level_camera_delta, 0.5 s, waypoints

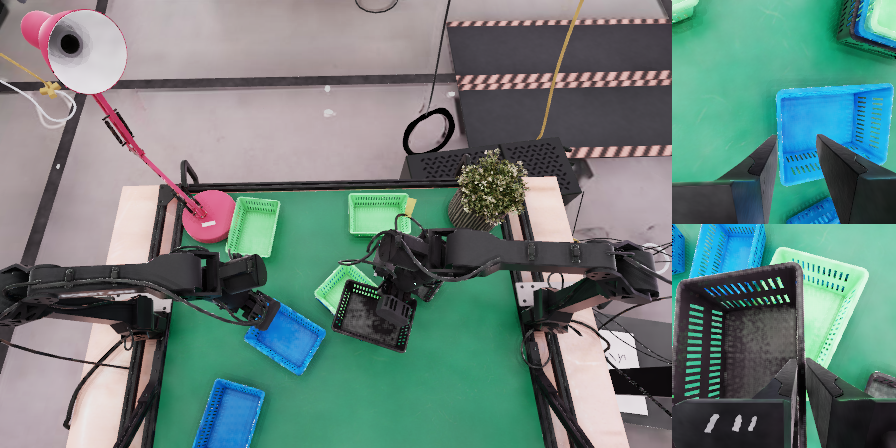R 91 814 188, -47 88 -9, 30 25 92, 5. L -180 848 166, 31 95 -1, 81 -27 -52, 27. Camera 967, -1 92 38, 100 1 0

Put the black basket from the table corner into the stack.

R482499519500528501495 L487503493500499500501
